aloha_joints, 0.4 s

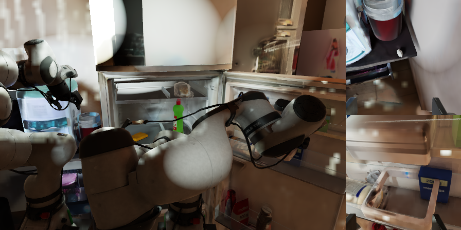R joints -39 -83 -64 -165 -23 131 -41, 119 -597 471, 78 -22 -59, -38 -91 -17, 89. L joints 7 -64 4 -163 -2 128 10, 352 303 518, 50 -1 -87, 0 -100 2, 89. Camera -643 -238 812, 95 4 -30, 5 -100 0
[0.129, -1.113, 0.073, -2.841, -0.038, 2.233, 0.172, 1.00, -0.676, -1.444, -1.114, -2.887, -0.401, 2.288, -0.718, 1.00]

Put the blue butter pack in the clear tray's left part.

[0.129, -1.113, 0.073, -2.841, -0.038, 2.233, 0.172, 1.00, -0.681, -1.418, -1.135, -2.886, -0.436, 2.325, -0.760, 1.00]
